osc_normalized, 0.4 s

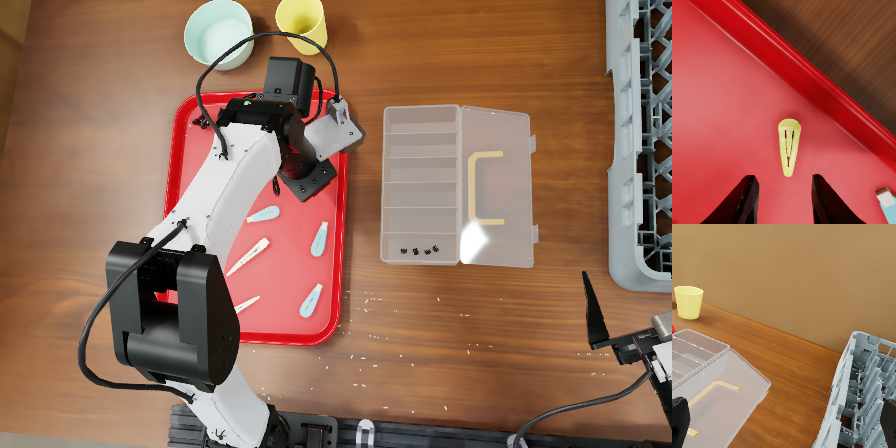R 237 -194 206, 94 34 -2, 34 -92 22, 94. L 387 208 50, 7 0 -100, -76 -65 -5, 28. Camera 149 3 869, 19 19 -96, 5 -98 -18

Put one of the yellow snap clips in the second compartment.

[0.000, 0.000, 0.000, 0.000, 0.000, 0.000, -1.00, -0.002, 0.004, 0.002, 0.000, -0.002, 0.000, 0.39]
